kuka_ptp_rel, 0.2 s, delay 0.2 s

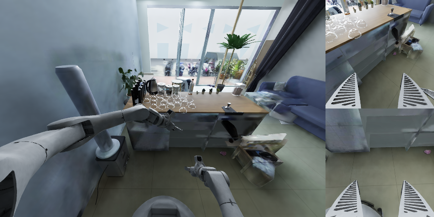R joints -68 1 0 -102 0 -54 -1, 436 -232 -193, 50 -1 -87, -2 -100 0, 119. L joints -8 37 74 -99 -76 43 16, 618 -84 101, 48 -52 -70, -73 -68 0, 119. Base. Camera 50 23 657, 84 1 -55, 2 -100 1

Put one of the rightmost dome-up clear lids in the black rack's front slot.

SET_base({forward 9.3, left -3.9, turn_left 0.00})
